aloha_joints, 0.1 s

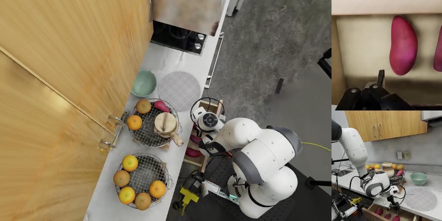R joints -4 14 -14 -158 -14 178 -26, 381 -127 145, 7 -10 -99, -38 92 -12, 78. Camera 353 220 1510, 18 -20 -96, -76 -65 0
[-0.074, 0.243, -0.251, -2.764, -0.248, 3.112, -0.452, 0.89]

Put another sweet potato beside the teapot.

[-0.096, 0.308, -0.232, -2.737, -0.245, 3.154, -0.463, 0.88]
